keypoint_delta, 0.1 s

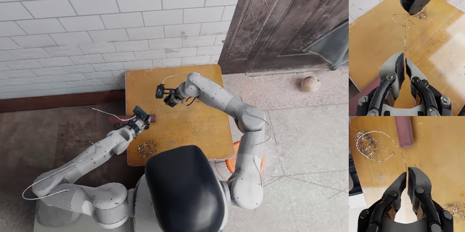R -55 1110 427, -56 82 -8, 12 18 98, 1. L -148 1097 344, 58 47 67, 75 0 -66, 1. Camera 1327, -1 95 30, 100 1 0

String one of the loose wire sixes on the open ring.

R497529496501502504500500495 L500500500497500503503500497
